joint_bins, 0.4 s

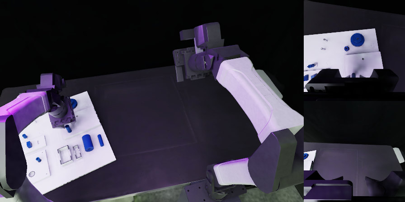R joints 0 72 70 -40 0 0, 336 -249 222, 74 1 -67, 0 -100 -1, 73. L joints -7 97 64 -31 -6 -13, 355 215 54, 44 6 -90, 12 -99 0, 31. Camera -131 8 719, 61 -16 -78, -25 -97 0

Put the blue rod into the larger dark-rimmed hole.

128 128 128 128 128 128 252 128 128 128 128 128 128 106
